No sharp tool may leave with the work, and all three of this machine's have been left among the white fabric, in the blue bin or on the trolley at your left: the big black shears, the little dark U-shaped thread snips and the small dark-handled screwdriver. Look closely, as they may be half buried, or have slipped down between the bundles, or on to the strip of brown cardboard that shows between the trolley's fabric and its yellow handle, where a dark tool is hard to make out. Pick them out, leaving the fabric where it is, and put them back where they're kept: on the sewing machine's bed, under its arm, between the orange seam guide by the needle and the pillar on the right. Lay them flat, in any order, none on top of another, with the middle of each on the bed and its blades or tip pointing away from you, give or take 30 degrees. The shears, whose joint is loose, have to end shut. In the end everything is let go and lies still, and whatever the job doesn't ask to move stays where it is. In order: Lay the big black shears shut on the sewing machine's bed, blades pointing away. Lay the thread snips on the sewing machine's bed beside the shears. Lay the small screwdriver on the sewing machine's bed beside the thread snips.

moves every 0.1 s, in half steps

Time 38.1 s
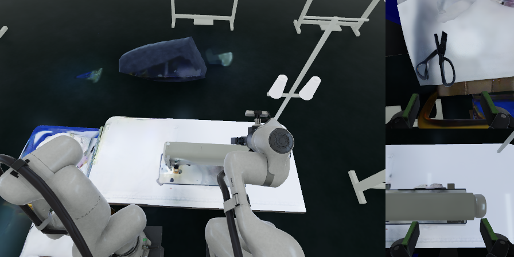C557 R563702365498587549600501502090e552659215 L370820296504597477401506508091e399651311

L564568446493504503500e459580574
L535536464494504502500e477548542
L515514483
L503500495
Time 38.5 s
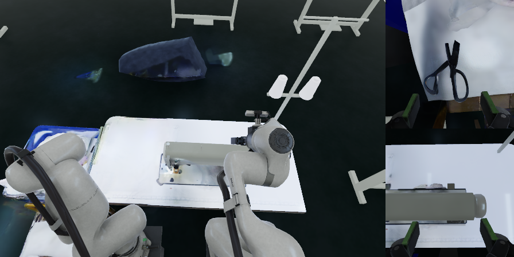C557 R563702365498587549600501502090e552659215 L377827290503596474401506509091e394660319

L500496500
L500494503
L501494502
L501496502
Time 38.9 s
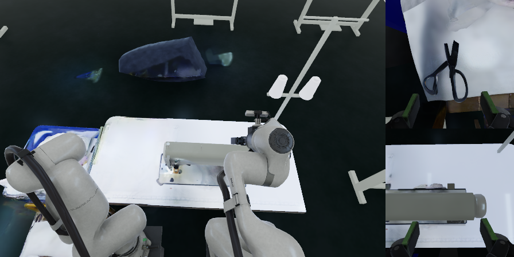C557 R563702365498587549600501502090e552659215 L376827290503596474401505509091e394660319

L503496500
L503496500
L503496500
L503496500
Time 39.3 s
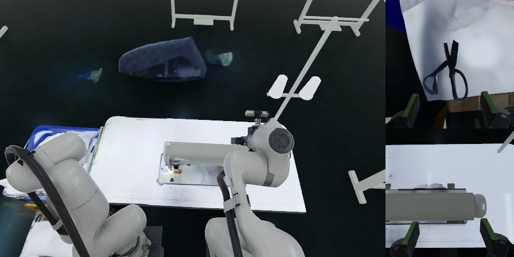C557 R563702365498587549600501502090e552659215 L376827291503596474401505510091e394660319

L503496500
L503496500
L503496500
hold
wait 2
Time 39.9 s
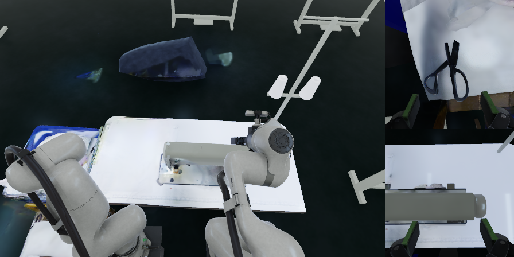C557 R563702365498587549600501502090e552659215 L377827291503597474401505510091e395660319

hold
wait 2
L499528493500506500500
L499556486497512500500
L498582476496518501500
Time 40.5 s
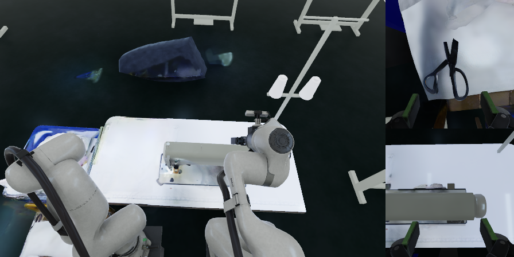C557 R563702365498587549600501502090e552659215 L377828291501597475401505512091e393662320

L498604468493520501500
L498620468492522499500
L496626470492524499500
L496624473493522498500
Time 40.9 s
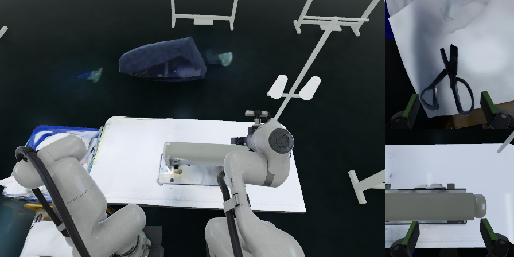C557 R563702365498587549600501502090e552659215 L377840287498596472402504521091e386677326

L496620475494518499500
L497610480497512500500
L497602484499508498500
L499586493
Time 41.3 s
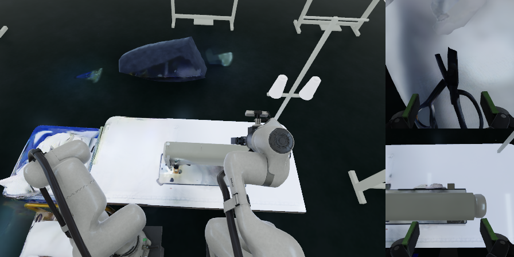C557 R563702365498587549600501502090e552659215 L377852285497595470404505526091e383692331

L500574500
L501554502
L501540502
L503530497
